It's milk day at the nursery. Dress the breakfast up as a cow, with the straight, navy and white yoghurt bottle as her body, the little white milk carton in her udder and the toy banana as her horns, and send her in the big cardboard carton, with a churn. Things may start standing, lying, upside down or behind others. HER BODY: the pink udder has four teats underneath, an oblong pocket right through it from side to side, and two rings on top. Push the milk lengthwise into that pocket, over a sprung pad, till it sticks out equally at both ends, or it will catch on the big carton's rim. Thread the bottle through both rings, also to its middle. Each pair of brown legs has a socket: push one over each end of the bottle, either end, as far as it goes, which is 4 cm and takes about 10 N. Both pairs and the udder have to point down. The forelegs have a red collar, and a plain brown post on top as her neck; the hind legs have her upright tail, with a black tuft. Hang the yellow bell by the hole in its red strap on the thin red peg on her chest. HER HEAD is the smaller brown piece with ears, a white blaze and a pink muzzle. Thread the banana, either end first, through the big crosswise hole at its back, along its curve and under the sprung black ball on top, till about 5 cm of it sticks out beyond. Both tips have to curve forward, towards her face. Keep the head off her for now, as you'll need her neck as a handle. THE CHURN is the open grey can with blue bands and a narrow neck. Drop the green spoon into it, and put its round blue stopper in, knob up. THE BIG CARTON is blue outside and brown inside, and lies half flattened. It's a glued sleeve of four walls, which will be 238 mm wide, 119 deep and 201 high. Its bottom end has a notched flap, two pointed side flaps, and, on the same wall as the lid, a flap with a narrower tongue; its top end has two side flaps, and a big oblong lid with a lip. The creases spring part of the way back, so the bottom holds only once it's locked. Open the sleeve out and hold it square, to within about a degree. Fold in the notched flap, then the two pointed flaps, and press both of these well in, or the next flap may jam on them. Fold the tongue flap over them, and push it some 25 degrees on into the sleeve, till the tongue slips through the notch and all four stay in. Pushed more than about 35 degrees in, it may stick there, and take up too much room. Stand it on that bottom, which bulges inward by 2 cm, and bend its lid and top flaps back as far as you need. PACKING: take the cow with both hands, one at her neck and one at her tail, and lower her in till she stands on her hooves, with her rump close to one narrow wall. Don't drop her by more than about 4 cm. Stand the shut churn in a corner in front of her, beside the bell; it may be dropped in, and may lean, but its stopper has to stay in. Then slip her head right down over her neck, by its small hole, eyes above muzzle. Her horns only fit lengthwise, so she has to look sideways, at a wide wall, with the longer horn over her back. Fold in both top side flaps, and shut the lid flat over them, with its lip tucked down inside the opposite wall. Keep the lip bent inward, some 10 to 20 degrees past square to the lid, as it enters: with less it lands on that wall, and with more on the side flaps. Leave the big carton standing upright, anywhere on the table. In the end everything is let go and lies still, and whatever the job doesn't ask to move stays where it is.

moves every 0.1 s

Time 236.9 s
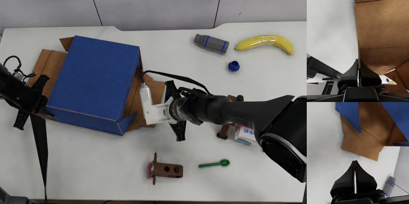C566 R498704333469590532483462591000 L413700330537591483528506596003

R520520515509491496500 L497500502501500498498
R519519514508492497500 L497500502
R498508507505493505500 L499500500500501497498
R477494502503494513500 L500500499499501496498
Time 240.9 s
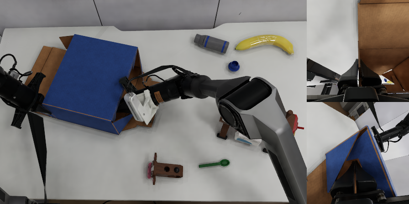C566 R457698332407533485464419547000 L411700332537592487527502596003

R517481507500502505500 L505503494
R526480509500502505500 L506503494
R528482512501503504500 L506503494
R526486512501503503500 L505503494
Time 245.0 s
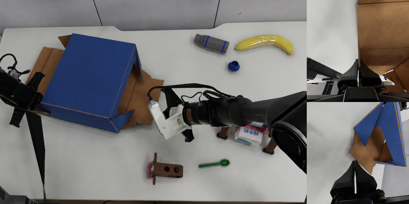C566 R493700329437573526463441572000 L410700333540590485528503596003

R514513503499505496500 L502498498498500497498
R509516502499504497500 L502498498498500497498
R506518501499503497500 L502498498499500497498
R504520500499502497500 L502498498499500497498
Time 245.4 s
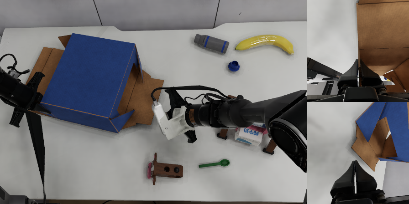C566 R496704330439574529464442573000 L410700333541590485528503596003

R503515500 L502498498
R502513499 L503499498
R501512499 L503499498
R500513499 L502498498
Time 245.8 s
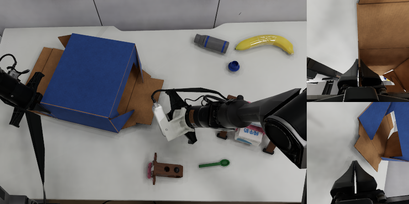C566 R496706330440574529464442573000 L410700333541590485528503596003

R500514499 L502498498
R501513499 L503499498
R501510499 L503499498
R501507500 L503499498
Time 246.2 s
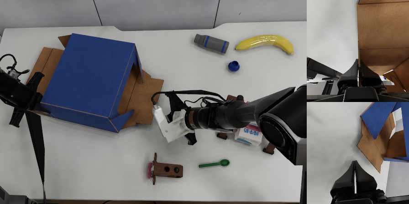C566 R496709330440575529463442573000 L410700333541590485528503596003

R501506500 L503499498
R501506499 L503499498
R501505499 L502498498
R501505499 L502499498
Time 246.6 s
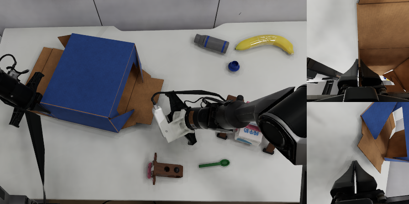C566 R496709330440575529463442573000 L410700333542590485527503596003

R501505499 L502499498
R501505499 L502499498
R501505499 L502499498
R501505499 L502499498
R501505499 L502499498
R501504499 L502499498
R500503500 L501499498
L501499498
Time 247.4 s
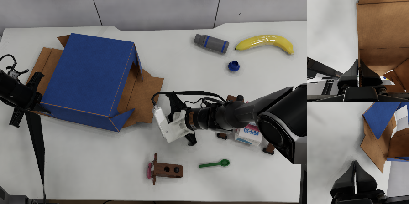C566 R496710329440575528463443573000 L410700333542589485527503596003

L501499498
L501499498
L500499498
L500499498
L501499498
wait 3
L501499498
hold
R495500502
R490500504500499500500
R486500506
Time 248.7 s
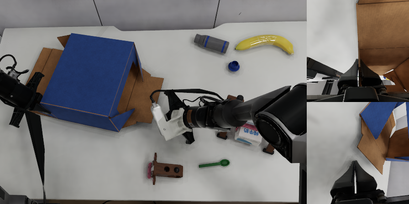C566 R494710331440574529465442574000 L410700333542589485527503596003

R485500505
R485501503500497499500
R486501503500497499500
R490496501500497498500
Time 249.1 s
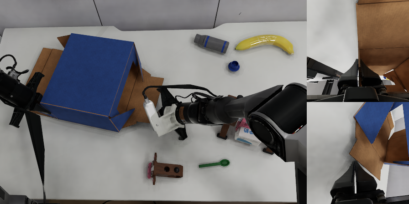C566 R489710334439574529465442574000 L410700333543589485528503596003

R493489500500498498500
R495484498
R494477499
R490473500 L500501500500500502498
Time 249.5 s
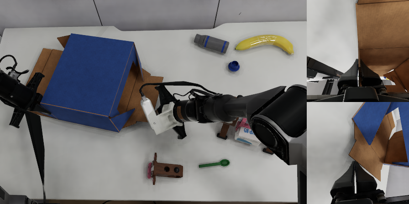C566 R489707333441576527464445575000 L411700332543589484528504596003

R486472502 L500501501500500504498
R484473502502497501500 L501502501500500505498
R482473502502497501500 L501503501500500505498
R480476501503492505500 L500504501501500506498
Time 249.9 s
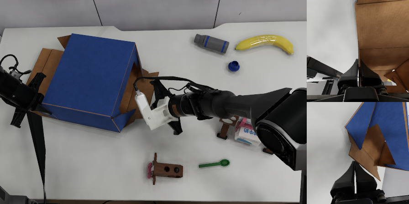C566 R486702335441576527463445575000 L411700332540590484528505596003

R477478499505486510500 L500504502501500506498
R469476498507481515500 L500504503501500505498
R463474496507477519500 L500505503501500504498
R457471494505477521500 L501505502
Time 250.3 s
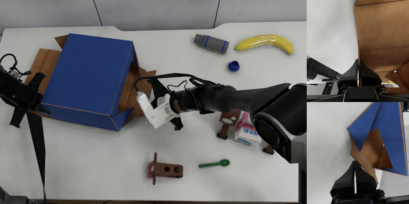C566 R482701336432571521457439566000 L410700332536592485528505596003

R453469492504476522500 L503504502
R454472490503476521500 L505503501
R461480490503477518500 L504503501
R465485489502477517500 L504503501
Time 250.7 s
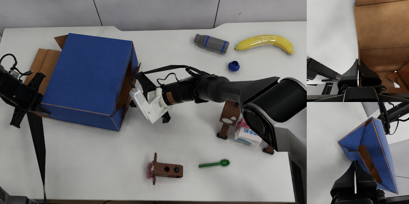C566 R471696337417555507457429556000 L410700332536592485527505596003

R466486489501477517500 L504503501
R468488489500481516500 L504503501
R469490488500485515500 L504503501
R470490487500489514500 L504503501
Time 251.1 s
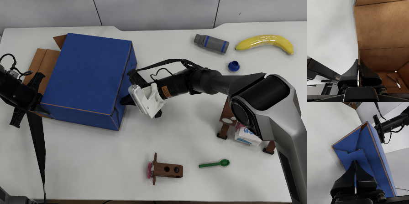C566 R464697339410544495460423550000 L409700332534593485526506596003

R468489486500491514500 L505503501
R464487484500492514500 L506503500
R460485482500493515500 L508503500
R464483478500492512500 L510503501500502497498
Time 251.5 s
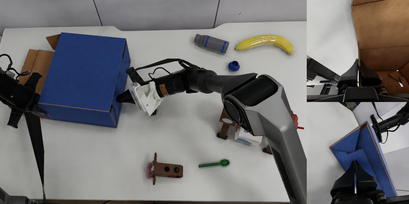C566 R460698341407536494466420550000 L407700332533593486524506597003

R469483476500493509500 L513503501500504497498
R485480477500493507500 L514503501500504497498
R497477479501494506500 L515503501500505497498
R496477478501494506500 L515503501500505497498
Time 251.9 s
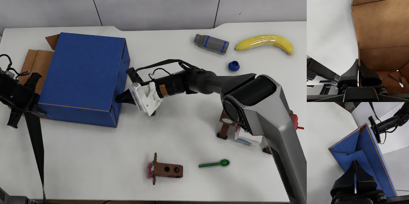C566 R460698341406534493468420550000 L407700332533593486523506597003

R503476482501495506500 L514503501500504497498
R507476488501496506500 L511503501500503497498
R510477492502497505500 L510503501500503497498
R507481496502498504500 L508503501500502497498
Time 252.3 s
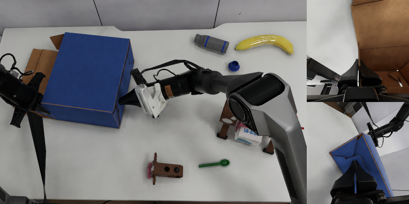C566 R463694338405531491469419550000 L409700332534593485526506596003

R508484498502498503500 L505503500
R508486498501498503500 L503503500
R509487498501498502500 L502503500
R510489498 L502503500
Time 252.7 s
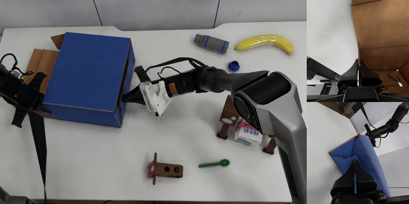C566 R466692338405529491471418550000 L410700332535593485526506596003

R510491497 L501503500
R509491497502499501500 L501503500
R509491497 L501503500
R507491498 L501503500
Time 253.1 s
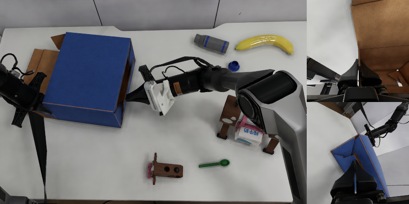C566 R469691339405529492471418549000 L411700332535593485526506596003

R504492498 L501503500
R502492497 L501503500
R501493496 L501503500
R501493496 L501502500
R500493497 L501502500
R500493497 L501503500
R501493497 L501503500
R501493497 L500502500
R501493497 L501502500
R500493497 L501503500
R500493497 L501503500
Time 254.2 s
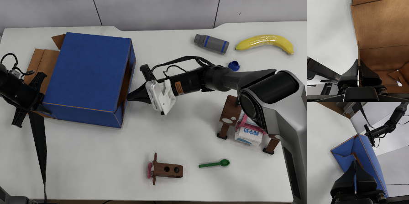C566 R470690339405529492471418549000 L411700332535593485527505596003

R500494497 L500502500
R500495497 L500502500
R500495497 L500503500
R500495497 L500502500
R500495497 L500503500
R500495498 L500503500
R499496498 L500503500
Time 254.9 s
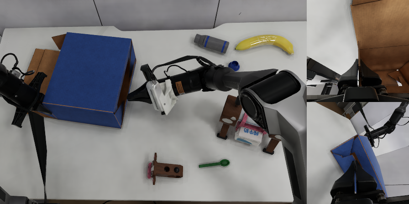C566 R470689338405529491471418548000 L411700332535592485527505596003

R499497499 L500502500
R499498499 L500502500
R499498499 L500502500
R498498499 L500502500
R498498499 L500502500
R499498499 L500502500
R499498499 L500502500
R498498499 L500502500
R498498499 L500502500
R499498499 L500502500
R495502500500499497500 L500502500
R492506502501499493500 L501502500500500500498
R489509503501498490500 L501502499
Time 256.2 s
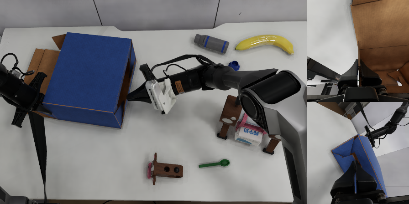C566 R470689338406531490468418548000 L411700332535592485527505596003

R487512504502499487500 L501502499501500500498
R484510501501499490500 L502502499
R481508497500499494500 L503502499
R479505495 L504501499501501500498
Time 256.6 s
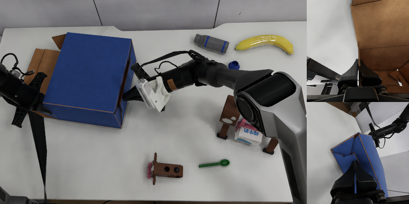C566 R466691339409539488460421546000 L411700332535593485527505596003

R477505492499499499500 L505501499500501499498
R475505491499498502500 L506501499
R473505490498498505500 L507500498
R468505487498497508500 L509501497499501498498
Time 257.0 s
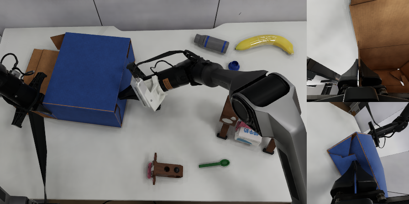C566 R463691341408538489462420546000 L411700332535593486527505596003

R465504483497496509500 L510500497
R463504480497495510500 L511500497499501497498
R463503478497494510500 L512499497499502497498
R472499481498495508500 L512499497499502497498
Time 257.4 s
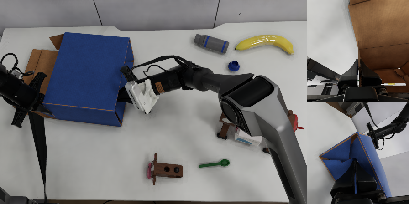C566 R456694340406530487467418546000 L411700332535593486527505596003

R479496484498496506500 L512500497498501497498
R494492489499497503500 L510500497499501498498
R506489493499499502500 L508501498
R505490493 L508501497
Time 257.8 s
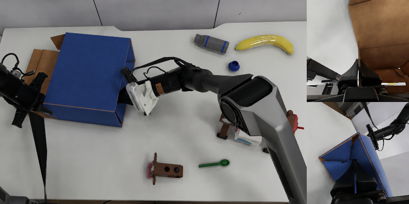C566 R457694338405529486468418547000 L412700332535592485528505596003

R511489498 L505501498499500499498
R514489503500501502500 L502502499500499500498
R516489505 L500502500
R511491505
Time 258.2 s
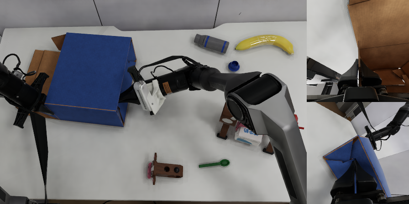C566 R462692338405528486469418548000 L413700332537592485528504596003

R510492505501501500500 L498502500
R509493505 L497502500500500502498
R509493505 L496502500
R508493506 L496502500
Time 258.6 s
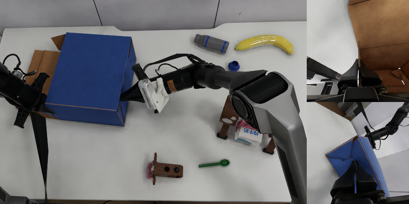C566 R465691339405528487469418548000 L413700332537592485528505596003

R508494505501502501500 L495502501
R509498504 L495502501501499502498
R510500504 L494502501
R507501504 L494502501
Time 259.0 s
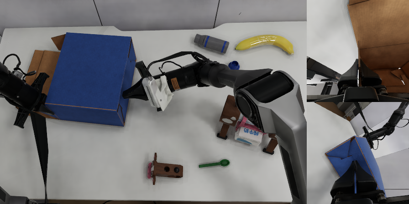C566 R467688340405527488470417547000 L413700332537592485528505596003

R505501503 L494503501
R503502501 L494503501
R502503501 L494502501
R502503501 L494502501
R502503501 L494502501
R501503501 L494502501
R501503501 L494502501
R502503501 L494502501
R502503501 L495502501
R501503501 L496502501
R501503501 L497502500
R501503501 L497502500
R501503501 L497501500
R502503501 L497502500
R501503501 L497502500
R501503501 L497501500
R501503501 L497501500
R501502501 L497502500
R501502501 L497502500
R501502501 L497502500
R507489504497506498500 L498499500
R513475507493512497500 L499497500500500500498
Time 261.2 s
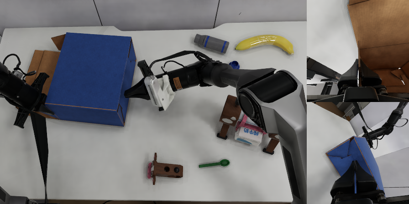C566 R468687340404527488471417548000 L413700332537592485528505596003

R513472509493513497500 L499497500
R514468512492516497500 L498497501
R517467512491518497500 L498496502
R515474510491516497500 L498496501
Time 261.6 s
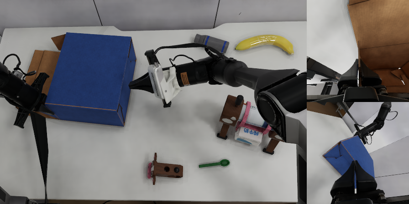C566 R474675342405530501476423559000 L413700332537592485528505596003

R518472508491517499500 L498496501
R521471507490518499500 L498496502
R518477506491515499500 L498496501
R520476505491517500500 L498495501
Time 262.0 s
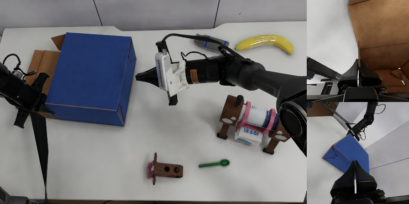C566 R479667343406531512485428568000 L413700332537592485528505596003

R524474503489519500500 L498495502
R520481503491515500500 L498495502
R522480502491516501500 L498495501
R527479499490518502500 L498494501
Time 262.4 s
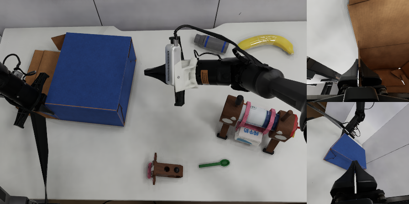C566 R487658342409533526498435576000 L413700332537592485528505596003

R521485500492515501500 L498494502
R524484499491516502500 L498494501
R528484496489518503500 L498494501
R535483492487522504500 L498493501
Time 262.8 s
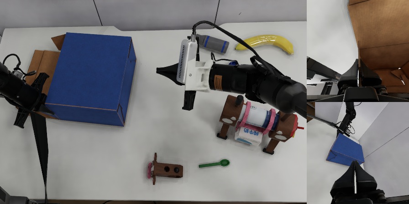C566 R495652340414533537513443581000 L413700332537592485528505596003

R537483491487523505500 L498493501
R538486490487523506500 L501487500501506503498
R539489489487522507500 L503481498502511506498
R539494487487522508500 L504476497503515508498
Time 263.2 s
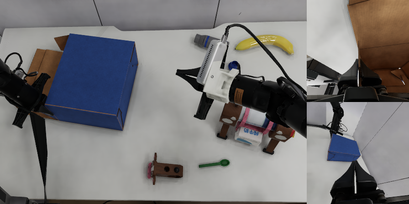C566 R507646334422533552535455582000 L413699331532593483534506594003

R540496486487522508500 L506472497503517509498
R540499486488522508500 L505471498504517510498
R540500486488522509500 L504470500505516510498
R540499490490523509500 L501469504506515510498
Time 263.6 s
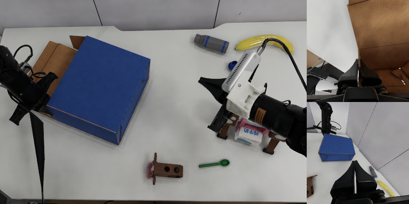C566 R520645328432533565557469576000 L415693329519596480551508586003

R541497493491524508500 L499469506507515510498
R542491501494525507500 L497468509508515510498
R542487507496526505500 L495468512509515511498
R537480511499523505500 L494467514509515511498
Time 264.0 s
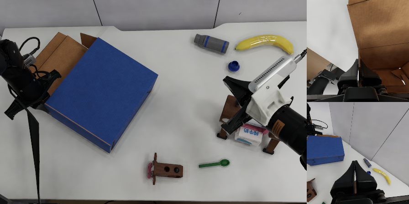C566 R531642327446532578575476562000 L414688330507598482562510577003

R532474512501520505500 L494467514510516510498
R532488512498518500500 L495468513510516510498
R535505511494518495500 L495468513511516509498
R527511507494514495500 L497473512509511506498
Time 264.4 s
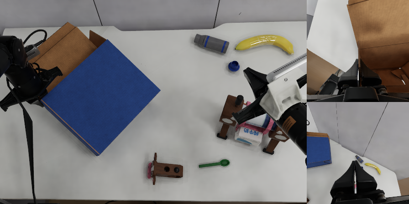C566 R543639330465534587587477544000 L413681333493599490575512565003

R521496497494511501500 L497474513509511506498
R516479488494510506500 L498473515511512506498
R519480479489511508500 L499470518512515507498
R522489472483511507500 L500469520514516507498
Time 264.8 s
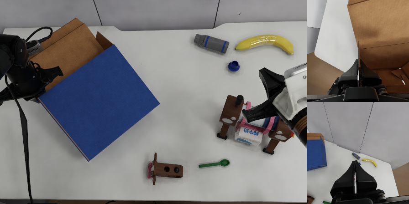C566 R550634326475539589593485533000 L413677335486599496583514554003

R518502464478507506500 L502470522514516506498
R512508458476504506500 L504470525515517506498
R504507468483500503500 L504475520512511504498
R501504482490500501500 L505475521513512503498
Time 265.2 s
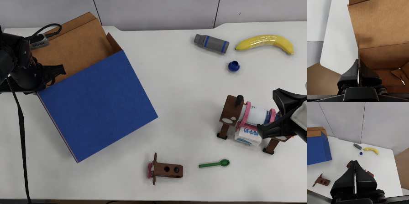C566 R554635314476554581596498530000 L414673339481598507590515541003

R499501494496500500500 L507473523514513503498
R499499498 L509472524515516504498
R501498500 L510472523516516503498
R501498500 L510473521516516503498
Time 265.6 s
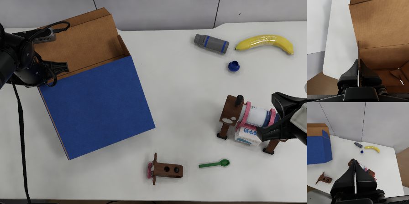C566 R553636313476556579596500529000 L417669344480596520595514527003

R501498500 L510474518516516502498
R501498500 L510474516516517502498
R501498500 L510473514516517501498
R501498500 L511474514517516501498
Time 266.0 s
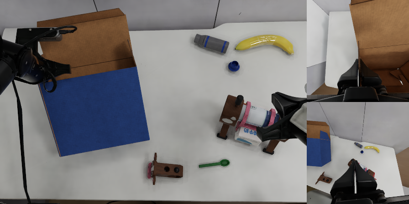C566 R554636313476556579596500529000 L420665347483592535598514511003

R500498500 L513474515517516500498
R500498500 L514474516518515498498
R501498500 L515474516519515497498
R501498500 L515474516520513496498
